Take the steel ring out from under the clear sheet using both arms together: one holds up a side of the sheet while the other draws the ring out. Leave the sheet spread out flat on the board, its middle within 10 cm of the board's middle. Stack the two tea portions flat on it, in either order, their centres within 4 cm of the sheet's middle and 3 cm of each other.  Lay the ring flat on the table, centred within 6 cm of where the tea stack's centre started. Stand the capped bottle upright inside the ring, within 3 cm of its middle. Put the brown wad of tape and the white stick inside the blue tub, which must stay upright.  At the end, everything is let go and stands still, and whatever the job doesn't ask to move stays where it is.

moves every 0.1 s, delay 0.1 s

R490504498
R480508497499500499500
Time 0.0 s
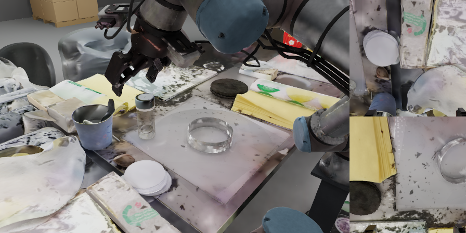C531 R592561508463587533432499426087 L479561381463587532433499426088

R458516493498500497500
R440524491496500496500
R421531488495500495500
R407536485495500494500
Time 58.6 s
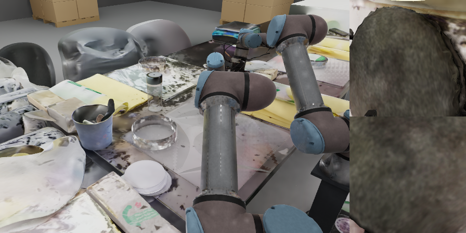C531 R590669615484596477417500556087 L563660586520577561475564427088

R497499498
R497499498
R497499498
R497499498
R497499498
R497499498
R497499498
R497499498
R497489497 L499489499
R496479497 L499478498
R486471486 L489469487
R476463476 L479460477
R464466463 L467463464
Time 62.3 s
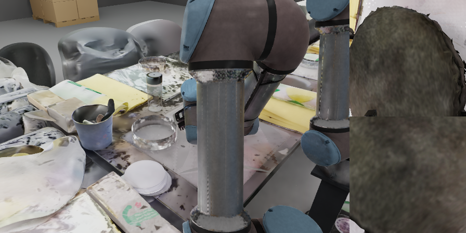C531 R558658512485596477417500556087 L533649483520577560476563427088

R501525451 L502522453
R500528469 L502525471
R499528482 L501525483
R499521489 L501520491
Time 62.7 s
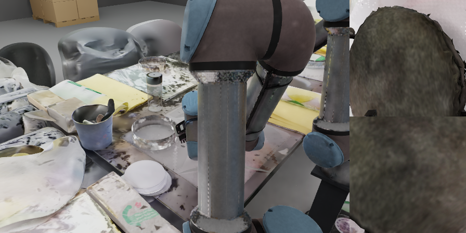C531 R559662499484596478417500556087 L533653470520577560476564427088

R499513494 L501512496
R499507496 L500506498
R499503497 L500502499
R499501498
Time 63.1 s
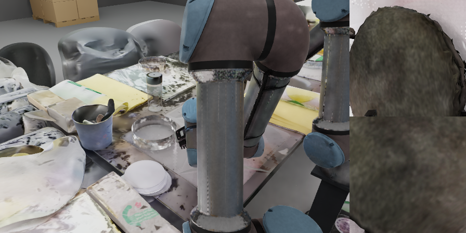C531 R559666497484596478417500556087 L533657469520577560476564427088

R499501498
R498500498
R498500498
R498500498
R498500498
R499500498
R499500498
R499500498
R499500498
R499500499
R502499503 L497498495
R505498508 L493497489
R507485511 L490486484
R508473514 L487473480
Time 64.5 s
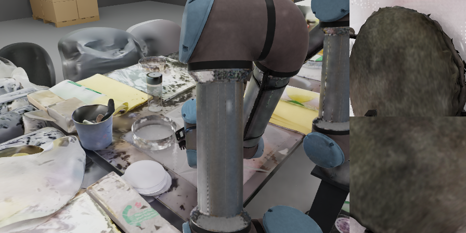C531 R560667498484596477417500556087 L533657468520577561476564427088

R504448512500498500500 L486449478
R500428509501497500500 L485429478500501501500
R479422505504486500491 L479416468498502505500
R460423501506476500491 L473409458496503508500
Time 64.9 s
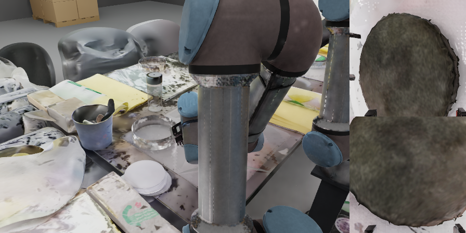C531 R561657500485596477416500555087 L530647463520577561475564427088

R440439498509464500482 L464413443493504514500
R427455497511457500482 L457419431491505518500
R420468496512452500480 L452425422489506521500
R416478495512450500482 L449429417488506523500
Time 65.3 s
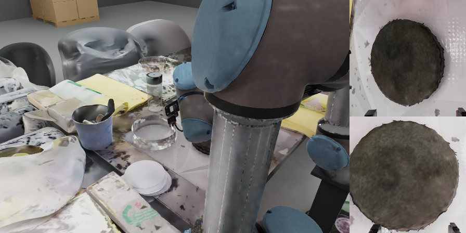C531 R549641501490597480405497532074 L522626452514581556467557425088

R414482495512448500480 L447431415487507524500
R413484495512448500482 L447432414487507525500
R412486495512448500479 L446433413487507525500
R412488495513448501482 L446433413486507525500
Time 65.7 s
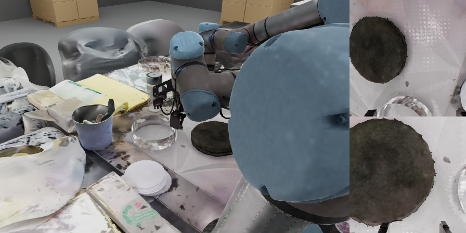C531 R528637500497599487401496490057 L509609432500588547453542422088

R419505495512452501482 L446433413486507525500
R426521495510457501485 L447433413486507525500
R446532496508469500492 L449435416487507524500
R463538498505480500494 L451438419488506523500
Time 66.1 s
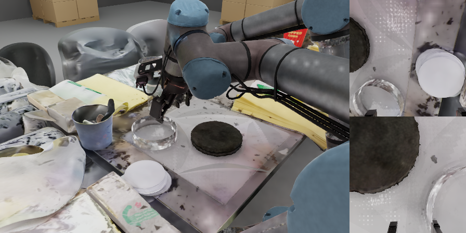C531 R507638498500600497415498448037 L494591410482591536440519422088

R479530499503489500500 L459447432490505519500
R489521500502494500500 L466456443492504515500
R494511500501497500500 L477470461494503510500
R497506500 L486482475496502506500
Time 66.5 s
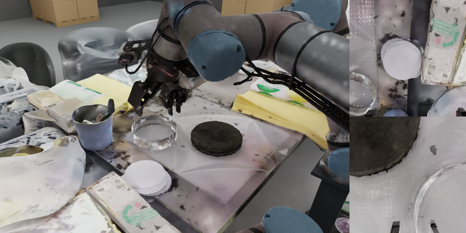C531 R502645498500600500420500440035 L486580395470590530436505423088

R499503499 L492490486498501503500
L496495493
L498498496
L499499497
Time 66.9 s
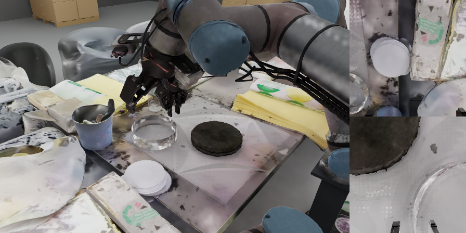C531 R502646498500600500420500440035 L483577391467590529435500424088

hold
hold
hold
hold
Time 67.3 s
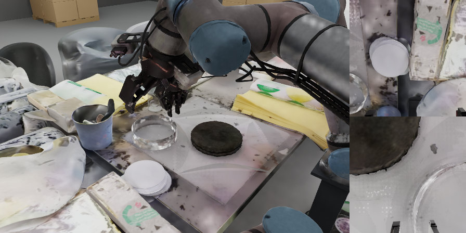C531 R502646498500600500420500439035 L483576390467590529435500424088

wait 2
R498510501
R495520502
R495532502
R495541502
R497543501
R498544500
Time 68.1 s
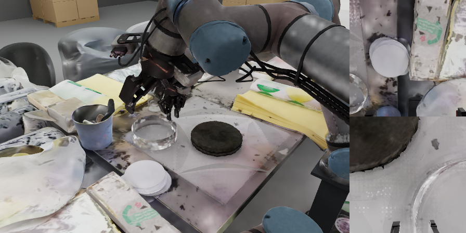C531 R501653499500600500420500439035 L483577390467590528435500424088

R499533500
R500523500
R500512500500500500464
R500506500500500500464
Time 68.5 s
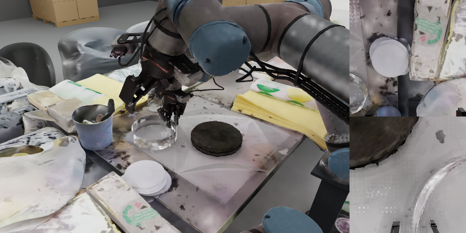C531 R500660499500600500420500439035 L483577390467590529435500424088

R500502500500500500464
R500500500
R500499500500500500476
R500498500500500500491
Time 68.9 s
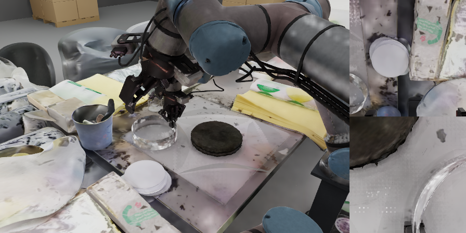C531 R500661499500600500420500439006 L483577391467590529435500424088

R500491500500500500495
R500484500500500500495
R500477500500500500495
R499471500
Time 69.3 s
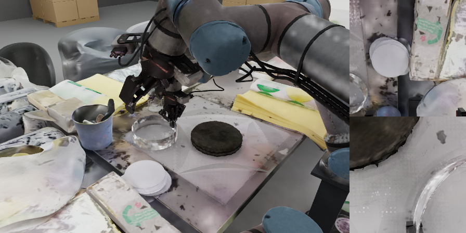C531 R501661498501600500420500439004 L483577391467590529435500424088

R499475500
R499482500
R499488500
R499492501
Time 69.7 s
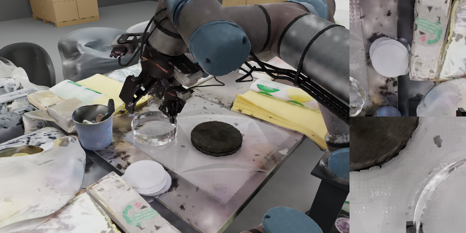C531 R501656498501600500421500439004 L483577391467590529435500424088

R499494501
R499495501
R499496501
R499497500
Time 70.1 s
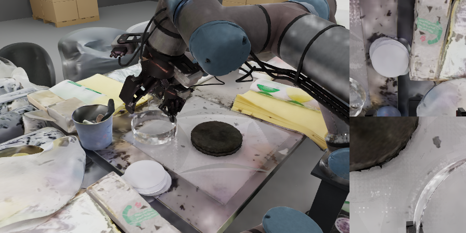C531 R501654498500600500421500439004 L483577391467590529435500424088

hold
hold
hold
hold
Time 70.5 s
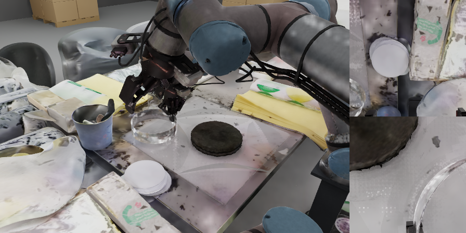C531 R500653498500600500420500439004 L483577391467590529435500424088

hold
R500491500
R500481500
R512471512
R523464523
R543471542
R558480557
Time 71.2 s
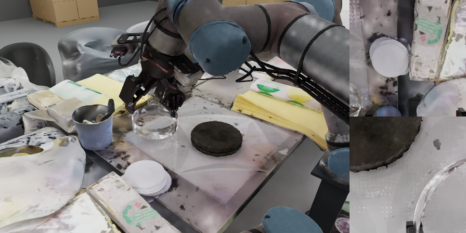C531 R502648501500600500420500439004 L483577391467590529435500424088

R569491568
R576497575
R577500579
R577501582
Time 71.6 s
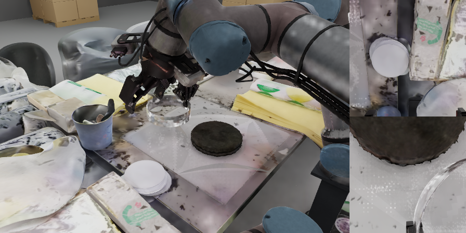C531 R517644516500600500420500439004 L483577391467590529435500424088

R576502584
R575502586
R574501587
R573501588
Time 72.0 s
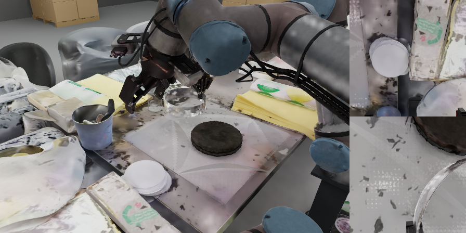C531 R535644536500600500420500439004 L483577391467590529435500424088

R572501590
R572503590
R572502590
R571503590
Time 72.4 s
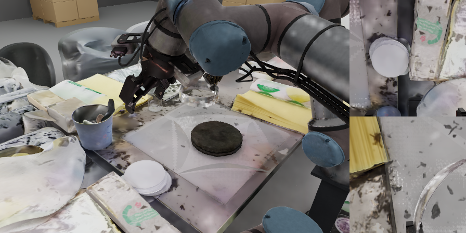C531 R552644558500600500420500439004 L483577391467590529435500424088

R571503590
R571503590
R571503590
R571502590
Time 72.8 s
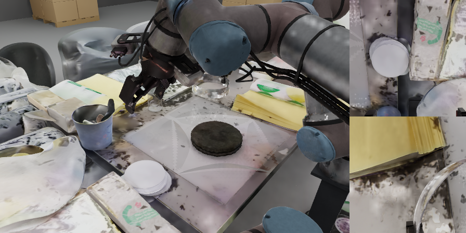C531 R569644579500600500420500439004 L483577391467590529435500424088

R571503590
R571503590
R562518577
R553534565
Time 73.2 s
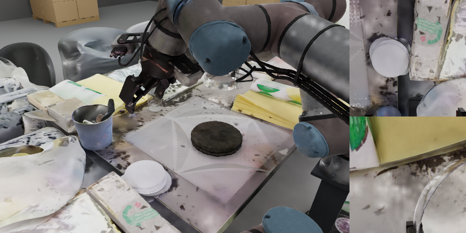C531 R585644601500600500420500439004 L483577391467590529435500424088

R537547543
R523556527
R513552515
R507545507
